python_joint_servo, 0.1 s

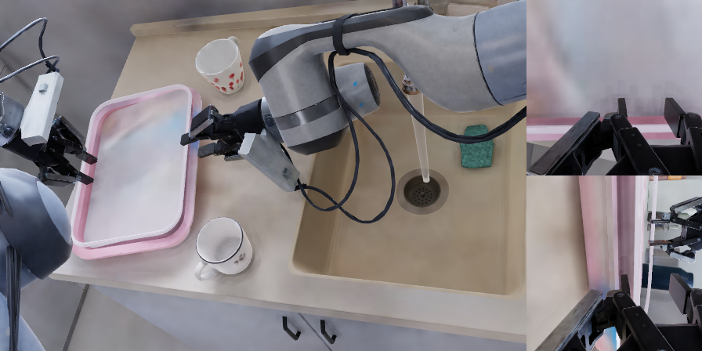R joints -8 83 68 -82 50 172 -42, 642 263 81, 22 94 -27, 5 27 96, 44. L joints 9 49 16 -73 -28 109 -48, 679 486 70, -7 -31 -95, -99 17 1, 42. Camera 7 -13 856, 55 17 -81, -16 -94 -31
right.servo_j([-0.138, 1.452, 1.183, -1.425, 0.877, 3.008, -0.738])
right.gripper.move(0.044)
left.servo_j([0.164, 0.862, 0.272, -1.273, -0.492, 1.897, -0.830])
left.gripper.move(0.042)

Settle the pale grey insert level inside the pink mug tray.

right.servo_j([-0.139, 1.452, 1.183, -1.426, 0.877, 3.008, -0.738])
right.gripper.move(0.045)
left.servo_j([0.169, 0.894, 0.265, -1.287, -0.508, 1.953, -0.811])
